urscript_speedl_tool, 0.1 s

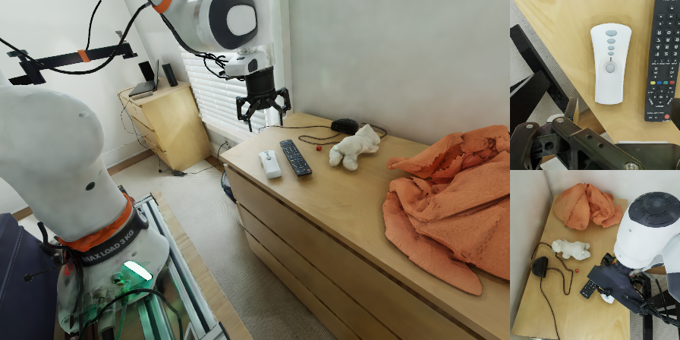R -10 278 552, 0 100 -1, 99 0 14, 88. Camera 427, -9 61 79, 99 15 0

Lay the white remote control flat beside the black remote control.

halt
